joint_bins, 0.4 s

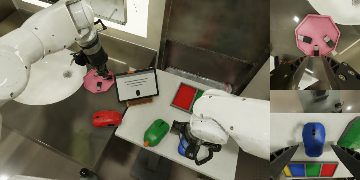R joints 53 -45 -65 -127 -2 -8 50, 359 -210 42, 21 -5 -98, 26 97 0, 83. L joints -16 -78 53 -39 108 -31 65, 603 142 46, 9 -19 -98, 91 42 0, 37. Camera 85 -56 705, 56 8 -83, 15 -99 0

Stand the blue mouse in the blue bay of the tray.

118 130 130 130 121 131 127 249 128 128 128 128 128 128 128 108
